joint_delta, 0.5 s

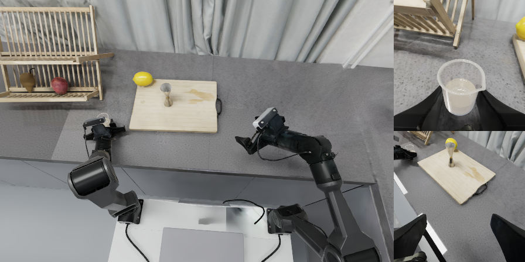R joints 17 57 -63 30 56 -37, 233 -120 225, 52 58 -63, 74 -67 -1, 98. L joints 31 85 -21 20 -35 -13, 327 442 21, 85 29 -44, 33 -94 1, 43. Camera -119 39 872, 46 1 -89, 7 -100 2

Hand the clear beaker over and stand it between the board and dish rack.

R500500500500500500502 L528543511582380495494
